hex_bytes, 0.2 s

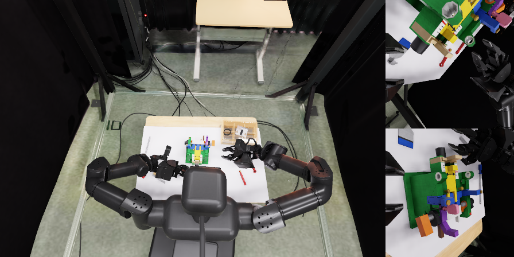R 198 1211 459, -80 57 18, 23 1 97, 36. L -14 1251 360, 96 22 -14, 3 -64 -77, 35. Camera 1337, 1 89 46, 100 -1 0

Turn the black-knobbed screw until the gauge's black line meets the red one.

800800800800800800A8186180D82D8138EC618AA3
